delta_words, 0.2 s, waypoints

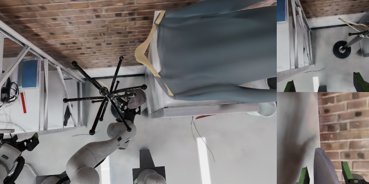R -35 1313 138, 22 40 89, -98 8 20, 53. L -500 864 -67, -4 88 48, 100 -1 9, 87. Camera 2419, 0 99 15, 100 0 0

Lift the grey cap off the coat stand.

R left 4 near 5 ccw 1 close 41 L open 1
